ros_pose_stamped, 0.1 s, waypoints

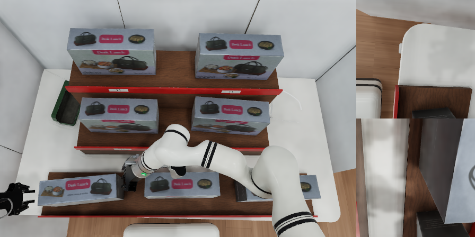R 250 156 138, -16 46 -87, -99 -9 14, 23. L 203 446 141, 16 -23 -96, 99 9 14, 24. Camera 161 13 955, 35 -3 -94, 0 -100 3
right_pose: {position: {x: 0.2505, y: 0.1560, z: 0.1379}, orientation: {x: -0.704, y: 0.665, z: 0.223, w: 0.114}}
right_gripper: {position: 0.0228}
left_pose: {position: {x: 0.2034, y: 0.4464, z: 0.1407}, orientation: {x: 0.674, y: 0.726, z: -0.031, w: 0.137}}
left_gripper: {position: 0.0235}

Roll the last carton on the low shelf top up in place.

right_pose: {position: {x: 0.2432, y: 0.1584, z: 0.0994}, orientation: {x: -0.704, y: 0.665, z: 0.223, w: 0.113}}
right_gripper: {position: 0.0235}
left_pose: {position: {x: 0.2104, y: 0.4423, z: 0.1028}, orientation: {x: 0.674, y: 0.725, z: -0.035, w: 0.136}}
left_gripper: {position: 0.0234}
